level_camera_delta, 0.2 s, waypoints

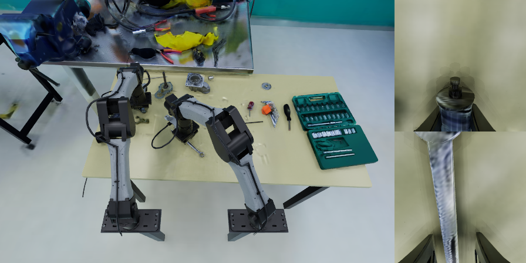R -50 830 456, 1 100 -1, 70 0 71, 34. L -265 827 623, -2 100 6, 99 1 14, 22. Camera 845, 0 86 51, 100 1 0

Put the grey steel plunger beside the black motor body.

R498500498500500501499 L500500499501500500478
